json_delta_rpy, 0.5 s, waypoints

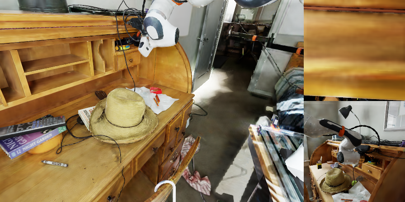R 836 -385 287, 96 -21 -20, -21 -98 2, 84. Camera 385 461 439, 24 -84 -48, -95 -31 6

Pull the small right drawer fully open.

{"arm": {"position": {"x": -64.0, "y": 11.4, "z": 2.8}, "rotation": {"roll": 0.5, "pitch": 1.5, "yaw": 0.6}}}
